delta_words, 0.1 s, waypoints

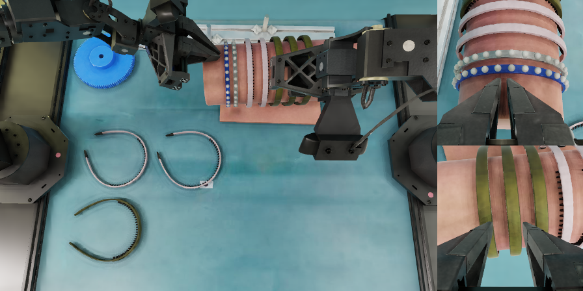R 136 467 242, -8 93 36, -100 -8 0, 26. L -20 479 301, 84 54 5, 5 1 -100, 0. Camera 690, -2 96 26, 100 2 0

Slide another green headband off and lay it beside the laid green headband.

R right 23 up 15 away 23 ccw 4 tipright 6 L left 3 down 12 near 1 tipnear 1 tipleft 2
